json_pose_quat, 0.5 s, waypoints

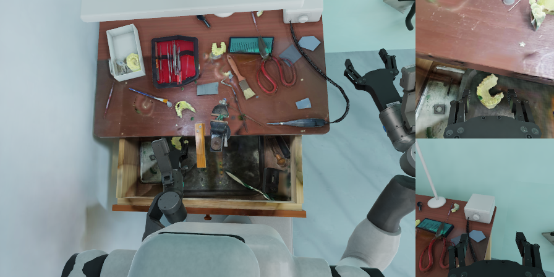R 467 -328 225, 93 26 -25, 27 -96 -1, 72. L 302 195 -58, 75 18 -63, 22 -97 -1, 57. Camera 170 -70 973, 15 14 -98, 2 -99 -14
{"right": {"position": [0.467, -0.328, 0.225], "rotation": [0.085, -0.784, -0.105, -0.606], "gripper": 0.072}, "left": {"position": [0.302, 0.195, -0.058], "rotation": [0.053, -0.899, -0.100, -0.424], "gripper": 0.057}}

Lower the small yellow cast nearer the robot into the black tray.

{"left": {"position": [0.314, 0.183, 0.035], "rotation": [0.048, -0.854, -0.071, -0.512], "gripper": 0.029}}
